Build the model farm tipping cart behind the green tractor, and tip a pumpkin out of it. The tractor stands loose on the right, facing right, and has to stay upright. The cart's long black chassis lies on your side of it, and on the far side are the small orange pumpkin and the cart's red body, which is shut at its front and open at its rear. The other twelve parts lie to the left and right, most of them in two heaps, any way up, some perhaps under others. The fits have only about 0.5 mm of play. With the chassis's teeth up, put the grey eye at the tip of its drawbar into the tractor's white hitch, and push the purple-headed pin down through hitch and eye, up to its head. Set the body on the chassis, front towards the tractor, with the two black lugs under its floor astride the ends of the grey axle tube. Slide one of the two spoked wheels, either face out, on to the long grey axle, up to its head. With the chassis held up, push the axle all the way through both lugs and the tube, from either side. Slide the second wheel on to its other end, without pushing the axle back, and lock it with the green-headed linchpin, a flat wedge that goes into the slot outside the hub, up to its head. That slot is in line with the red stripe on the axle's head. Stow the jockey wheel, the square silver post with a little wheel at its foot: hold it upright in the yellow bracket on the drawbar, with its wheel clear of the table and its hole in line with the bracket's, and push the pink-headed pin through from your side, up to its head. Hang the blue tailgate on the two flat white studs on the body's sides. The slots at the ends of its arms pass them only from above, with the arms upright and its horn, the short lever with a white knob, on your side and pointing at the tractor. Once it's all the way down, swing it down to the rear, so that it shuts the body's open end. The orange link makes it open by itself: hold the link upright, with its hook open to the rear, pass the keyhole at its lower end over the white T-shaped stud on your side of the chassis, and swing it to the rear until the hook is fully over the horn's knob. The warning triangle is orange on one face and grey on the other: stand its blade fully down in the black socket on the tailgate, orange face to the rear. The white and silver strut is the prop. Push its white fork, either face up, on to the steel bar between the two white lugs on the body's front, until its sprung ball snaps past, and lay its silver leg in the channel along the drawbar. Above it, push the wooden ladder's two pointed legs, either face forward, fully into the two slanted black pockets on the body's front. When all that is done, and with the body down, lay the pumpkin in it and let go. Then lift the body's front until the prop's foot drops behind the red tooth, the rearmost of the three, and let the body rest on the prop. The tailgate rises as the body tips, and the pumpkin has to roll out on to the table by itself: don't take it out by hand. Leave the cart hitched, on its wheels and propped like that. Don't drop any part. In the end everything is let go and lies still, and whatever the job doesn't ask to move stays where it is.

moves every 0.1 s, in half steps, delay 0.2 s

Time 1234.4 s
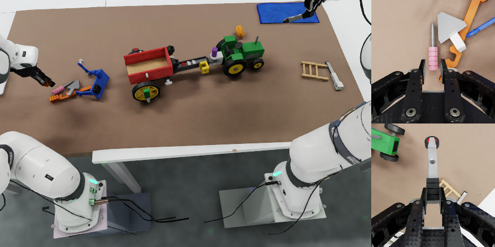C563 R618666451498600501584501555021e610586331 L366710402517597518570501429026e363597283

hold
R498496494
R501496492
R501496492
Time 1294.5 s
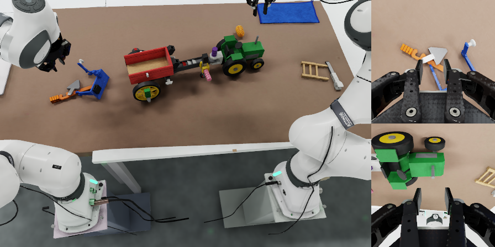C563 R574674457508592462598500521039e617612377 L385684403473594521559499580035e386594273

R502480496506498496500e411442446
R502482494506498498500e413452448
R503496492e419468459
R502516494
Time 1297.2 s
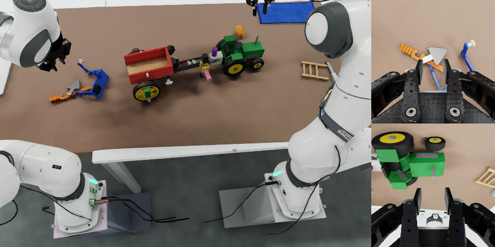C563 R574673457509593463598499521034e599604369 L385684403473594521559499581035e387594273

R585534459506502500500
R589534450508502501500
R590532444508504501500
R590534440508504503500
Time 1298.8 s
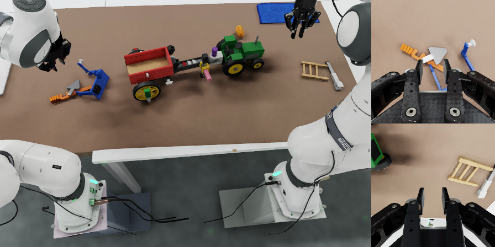C563 R616690443506594467599499515030e609592351 L385684402473594521559499581035e387594273

R557526456508502501500
R563526454508502501500
R567526452508500501500
R577532451508500501500
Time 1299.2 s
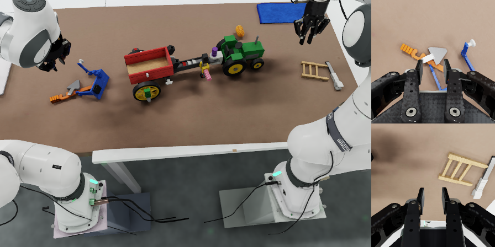C563 R626694439504595468599500513030e611591348 L385684402473594521559499581035e387594273

R561524456508500499500
R563526454508500499500
R567526454508500497500
R577530451508500497500
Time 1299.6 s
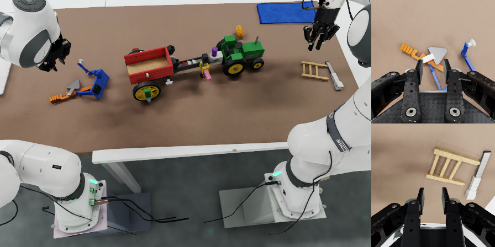C563 R635698435502595469599501511030e612590346 L385684402473594521559499581035e387594273

R561522456508500497500
R565524454508500497500
R569526452508500497500
R569526452508498497500
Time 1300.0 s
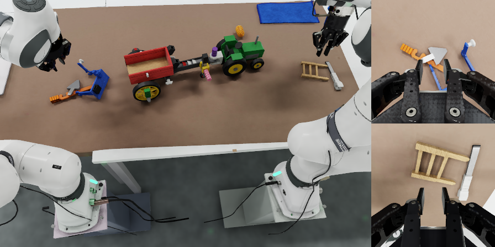C563 R645702431501596471600502509030e614590345 L385684402473594521559499581035e387594273

R571526451506498496500
R563524454506498496500
R551518461506498496500
R542516467506498496500
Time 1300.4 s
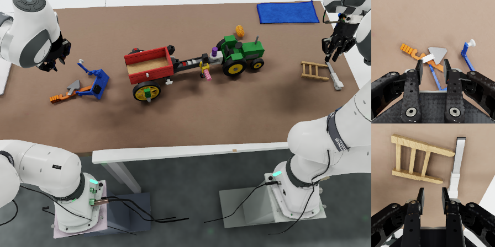C563 R655706427500596473600502508030e616590344 L385684402473594521559499581035e386594273

R534514470504498496500
R530512472504496496500
R522510477504496496500
R521510479504496496500
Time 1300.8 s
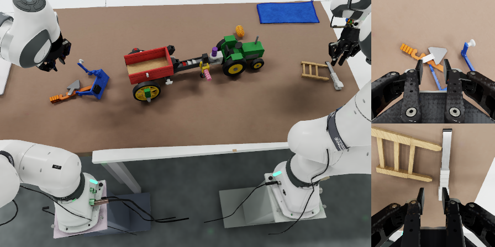C563 R660708424499596474600502507030e617590344 L385684402473594521559499581035e386594273

R519510479504496496500
R522512477504496496500
R524512477502498496500
R524514477502498496500
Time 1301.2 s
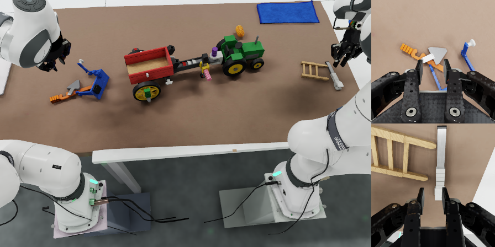C563 R663709424499597474600502507030e618590343 L385684402473594521559499581035e386594273

R517512481502496494500
R513510485502496494500
R509510487502496496500
R507508486502496496500
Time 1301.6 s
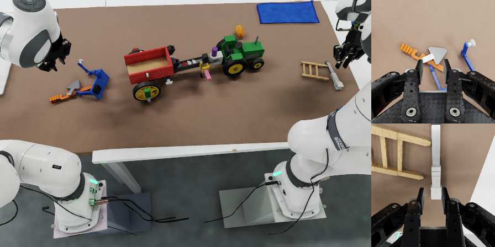C563 R665709422500597474600502506030e618590343 L385684402473594521559499581035e386594273

R507508486502496496500
R507508486502496496500
R505508486
R503502488
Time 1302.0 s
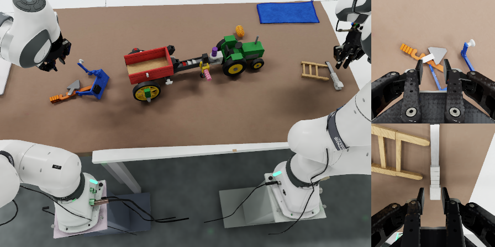C563 R665710422500597475600502507030e618590343 L385684403473594521559499581035e386594273

R501496492
R498492496
R496490498
R496492500
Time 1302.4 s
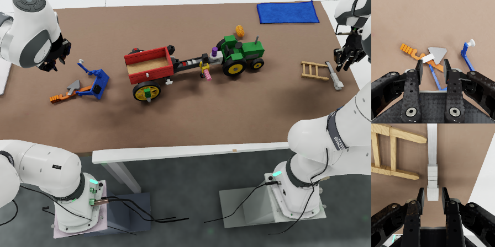C563 R666712421501597475600501508030e618590343 L385684403473594521559499581035e386594273

R496496500
hold
hold
hold
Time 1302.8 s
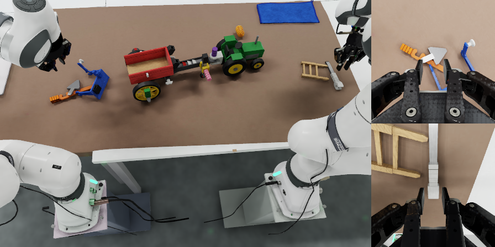C563 R665710421502597476600500508030e617589341 L385684403473594521559499581035e386594273

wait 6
R500510502
R500516502
R502530500
R502544502
R504554502
R504556502
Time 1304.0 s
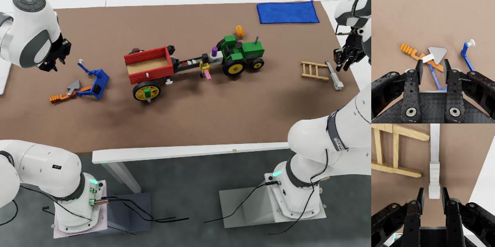C563 R665711420501597475600501508030e618589342 L385684403473594521559499581035e386594273

R504544504
R504538504
R506532506
R506530504
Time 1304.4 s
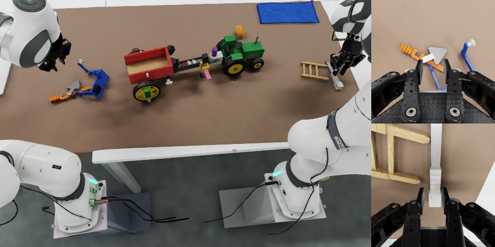C563 R665718419501597475600501509030e619590344 L385684403473594521559499581035e386594273

R506524504
R504526504
R504526504
R504526504
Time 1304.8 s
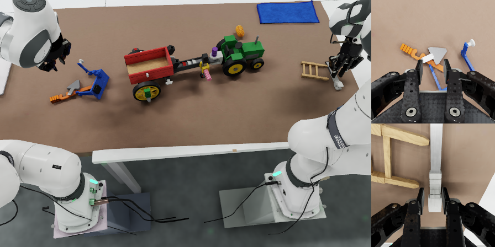C563 R665721419501597475600501509030e619591346 L385684403473594521559499581035e386594273

R504526504
R506524506
R506520506
R506516506
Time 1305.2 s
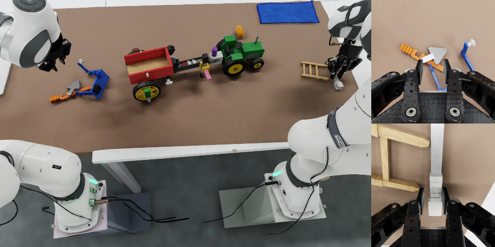C563 R665723419501597475600501509030e620591347 L385684403473594521559499581035e386594273

R506512506
R506510506
R506510506
R504508504
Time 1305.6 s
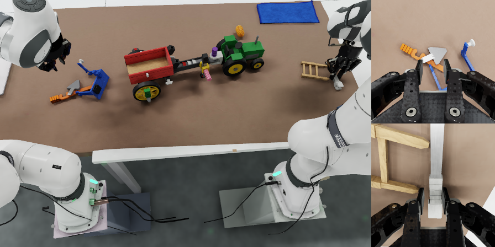C563 R665724419501597475600501509030e620592347 L385684403473594521559499581035e386594273

R504508504
R502504502
hold
R502498502
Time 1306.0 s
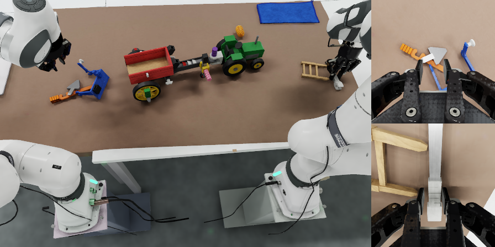C563 R665725419501597475600501508030e620592348 L385684403473594521559499581035e386594273

R502496502
R502496502
R502496502
R502496502
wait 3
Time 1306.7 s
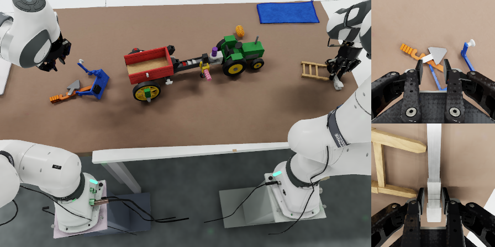C563 R665725420502597476600500508030e620592348 L385684403473594521559499581035e386594273

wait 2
R500500498500500500469
R500500498500500500469
R498500498500500500471
R498500498500500500481
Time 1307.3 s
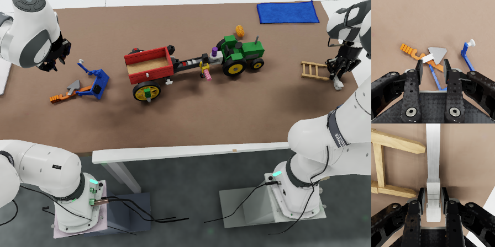C563 R666725420502597476600500508018e620592348 L385684403473594521559499581035e386594273

R498500498500500500481
R498500498500500500481
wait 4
R498490500
R498482500
R498458500
R496436500
R488404501502504496490
R478384501505508492490
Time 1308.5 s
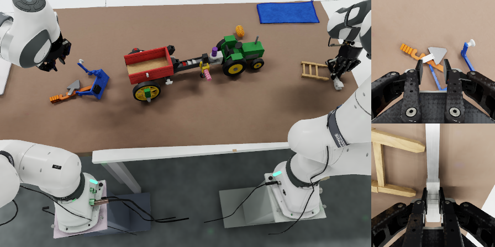C563 R666723420502597475600500508018e619591346 L385684403473594521559499581035e386594273

R462370500507516488490
R448366499509520485490
R444380498509518485490
R446396497509516485490
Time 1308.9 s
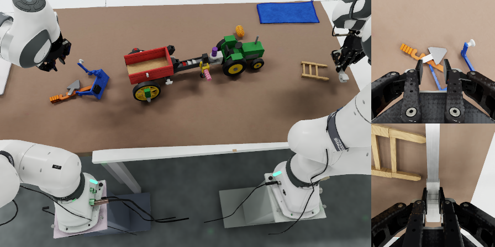C563 R664710420504597476600497502018e617589340 L385684403473594521559499581035e386594273

R456422493509514489490
R465440490507512490490
R473456488504508494490
R477464488504506494490
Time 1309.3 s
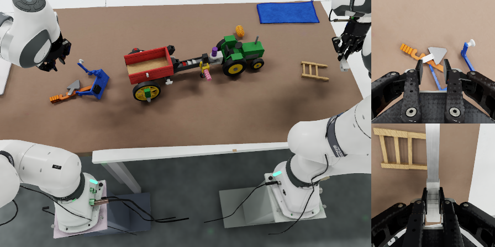C563 R657694422509598480599489492018e612586330 L385684403473594521559499581035e386594273

R479472489504504496490
R479474489504504496490
R481480489
R485486489
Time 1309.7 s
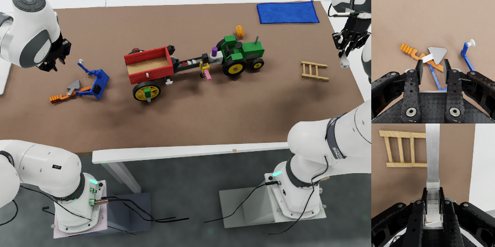C563 R656691422510598481599487489018e611586327 L385684403473594521559499581035e386594273

R487490489
R487492489
R487492489
R487492489
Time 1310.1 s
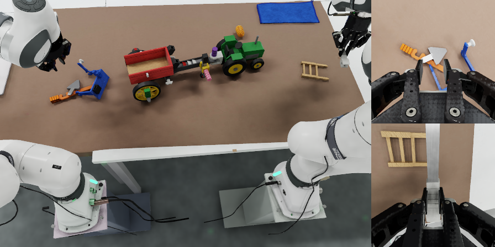C563 R655689421511598481598487488018e610585326 L385684403473594521559499581035e386594273

R489492489
R493492491
R496496494
hold
hold
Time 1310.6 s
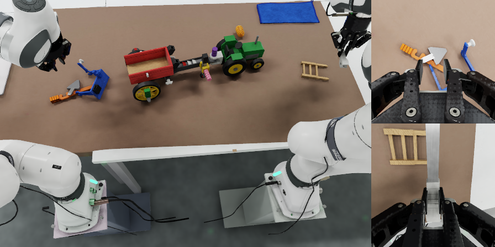C563 R653688420511598482598486488018e609585324 L385684403473594521559499581035e386594273

R504502502
R504502504
R504502504
R504502504
R504502504
R504502504
R504502504
R504502504
R492492505500504498490
R482482507502506496490
R451458507505512490490
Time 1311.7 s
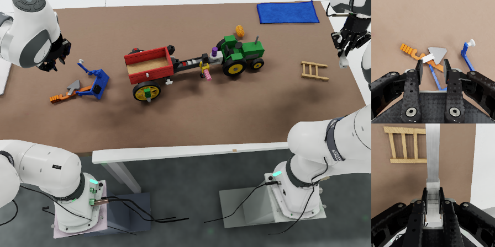C563 R653688420511598482598486488018e609585323 L385684403473594521559499581035e386594273

R427434507509518487490
R410424504511520485490
R402422500513520485490
R406430496511518485490
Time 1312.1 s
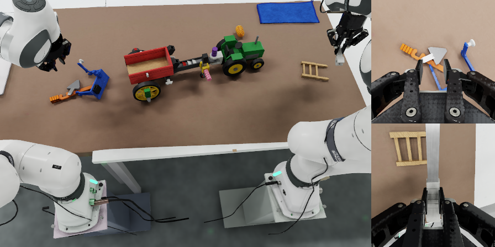C563 R648685422514598483597482481018e607585322 L385684403473594521559499581035e386594273

R408446494511518487490
R406460494511518487490
R406470494511518489490
R404478494511518489490
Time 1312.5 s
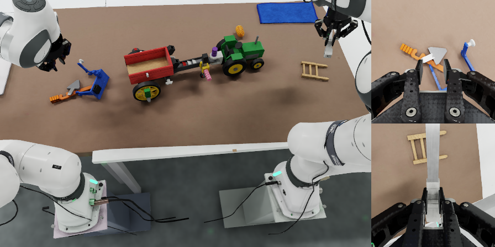C563 R633676423520597487592477470018e603585315 L385684403473594521559499581035e386594273

R402484494513518489490
R402488492513516489490
R400490492513516489490
R400492490513518489490
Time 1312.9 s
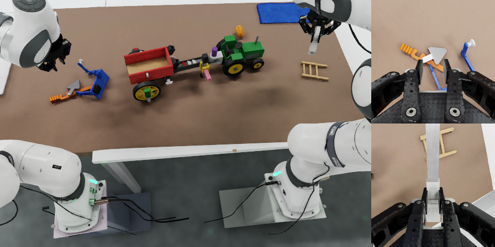C563 R619673424525596490587473459018e601585313 L385684403473594521559499581035e386594273

R404492490513518489490
R404492492515518489490
R404490494515518489490
R406488496515516489490
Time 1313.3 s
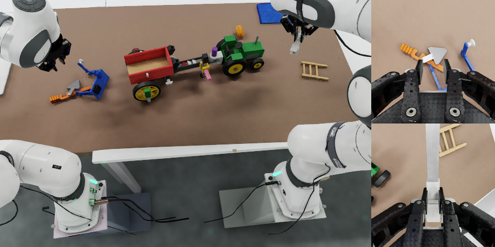C563 R603673424531595494580471448018e598586312 L385684403473594521559499581035e386594273

R404486498515516489490
R402486502515516489490
R402488504513518491490
R399490508513518491490
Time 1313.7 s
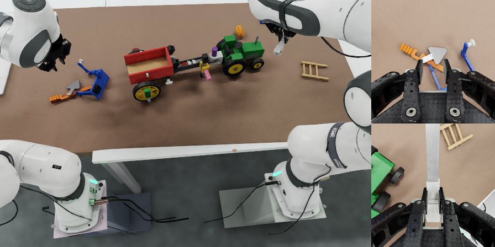C563 R589673424536593499573471438018e596586312 L385684403473594521559499581035e386594273

R397494513512518493490
R397498515510516493490
R395500517510516493490
R393500515510518493490
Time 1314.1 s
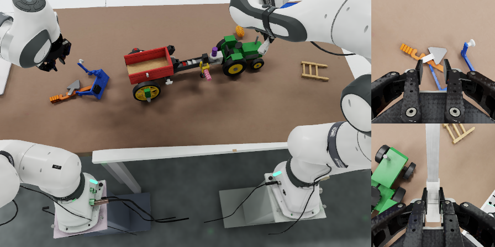C563 R575672423541591504565473429018e594586314 L385684403473594521559499581035e386594273

R391500515510518495490
R389500515512518495490
R389500515512516495490
R391500515512516495490
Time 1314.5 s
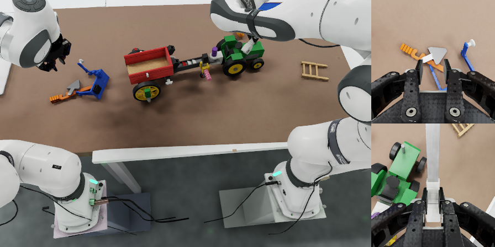C563 R561672424546588507557476421018e593586322 L385684403473594521559499581035e386594273

R389500515510516495490
R387502515510518497490
R387504515510518497490
R385506515510518497490
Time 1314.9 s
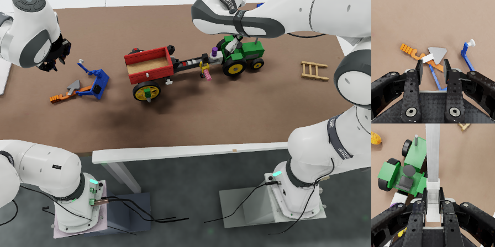C563 R547671425551585512550482415018e592588333 L385684403473594521559499581035e386594273

R385508513510516497490
R385508511510516497490
R383508510512516497490
R383506510512518497490
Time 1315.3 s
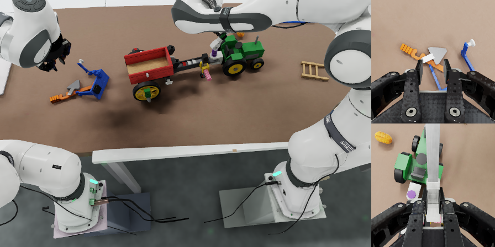C563 R532671427555582515542488410018e588593346 L385684403473594521559499581035e386594273

R385508509512518495490
R387516511512518495490
R389526511512518495490
R413528508508514497490
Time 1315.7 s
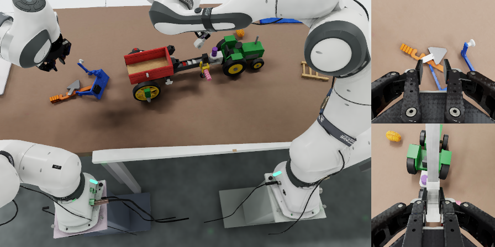C563 R519670428557580518536496407018e581600356 L385684403473594521559499581035e386594273

R433546506504510496490
R454556503500508498490
R470548504
R478546501
